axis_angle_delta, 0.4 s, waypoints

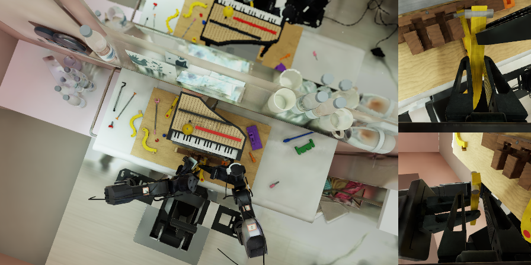R 254 -2 177, -2 92 -39, 17 -38 -91, 19. L 224 19 169, 41 -40 -82, -24 -91 33, 13. Camera 329 46 1296, 6 2 -100, 36 -93 0

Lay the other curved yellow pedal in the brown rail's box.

right position: 0.1 -1.4 0.5; rotation: -0.22 -0.40 -0.89 0.7; gripper: 2.0
left position: 0.0 0.0 0.0; rotation: 0.49 0.50 0.71 0.1; gripper: 0.1
